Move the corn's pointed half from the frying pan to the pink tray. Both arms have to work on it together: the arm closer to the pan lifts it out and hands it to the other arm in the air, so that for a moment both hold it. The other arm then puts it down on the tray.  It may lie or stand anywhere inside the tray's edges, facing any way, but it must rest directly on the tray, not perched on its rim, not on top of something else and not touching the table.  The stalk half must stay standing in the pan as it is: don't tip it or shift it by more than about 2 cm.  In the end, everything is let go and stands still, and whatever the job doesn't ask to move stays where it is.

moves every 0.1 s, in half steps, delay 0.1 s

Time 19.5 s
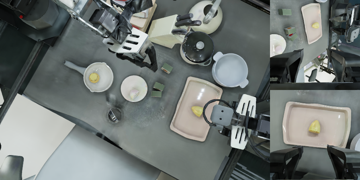C587 R570658235477597506473500404050 L510624270563567461442574534047

R496496502
hold
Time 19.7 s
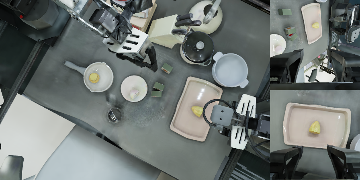C587 R570657235476597506474500404050 L510624270563567461442574534047

hold
hold
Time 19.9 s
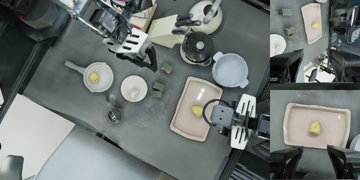C587 R570657235476597506474500404050 L510624270563567461442574534047

hold
hold
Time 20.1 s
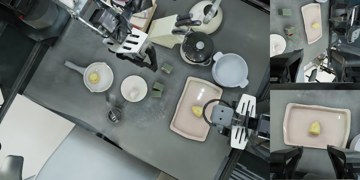C587 R570657235476597506474500404050 L510624270563567461442574534047

hold
hold
